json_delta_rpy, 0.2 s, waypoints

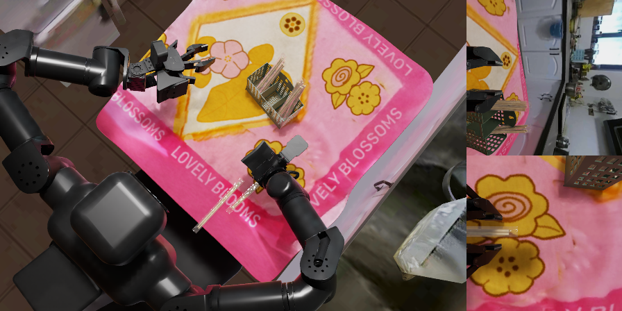R 426 -147 41, 18 -1 -98, -9 -100 0, 33. L 519 210 237, 90 -37 -21, -37 -93 4, 36. Camera 196 -193 1473, 12 12 -99, 68 -74 0

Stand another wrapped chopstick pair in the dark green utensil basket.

{"right": {"position": {"x": -2.6, "y": -0.6, "z": -21.1}, "rotation": {"roll": -0.1, "pitch": 0.6, "yaw": -0.3}, "grip": 0.33}}
